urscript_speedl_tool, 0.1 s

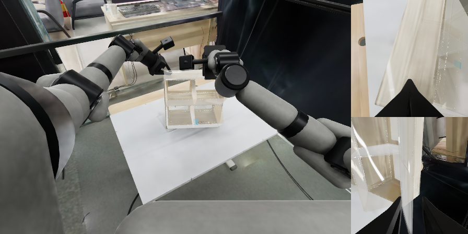R 118 325 553, -3 67 74, -3 -74 67, 24. L -25 392 635, 69 69 22, 27 3 -96, 0. Base. Camera 656, 0 72 69, 100 0 0

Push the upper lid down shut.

speedl(in_tool([-0.016, -0.024, 0.051, 0.08, -0.04, 0.02]), a=5) # right
rq_move(183) # right
speedl(in_tool([0.000, 0.000, 0.000, 0.00, 0.00, 0.00]), a=5) # left
rq_move(255) # left
set_base([0.000, 0.000, 0.00])
